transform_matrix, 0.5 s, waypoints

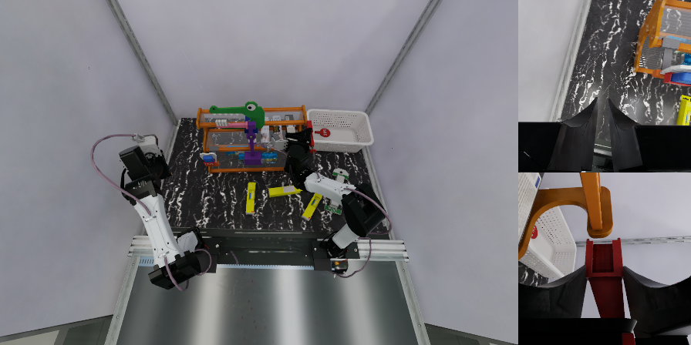R 424 -168 297, 97 -23 2, -2 0 100, 49. L 246 402 297, 80 19 -57, 23 -97 0, 14. Camera -152 17 975, 49 2 -87, 3 -100 -1
right matrix: 0.229 -0.023 0.973 0.424 0.973 0.000 -0.229 -0.168 0.005 1.000 0.022 0.297; gripper: 0.049
left matrix: 0.553 0.228 0.801 0.246 0.133 -0.974 0.185 0.402 0.822 0.004 -0.569 0.297; gripper: 0.014

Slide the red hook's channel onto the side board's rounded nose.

right matrix: 0.225 -0.022 0.974 0.430 0.974 -0.002 -0.225 -0.168 0.006 1.000 0.021 0.296; gripper: 0.006
left matrix: 0.552 0.226 0.803 0.246 0.133 -0.974 0.183 0.402 0.823 0.005 -0.568 0.297
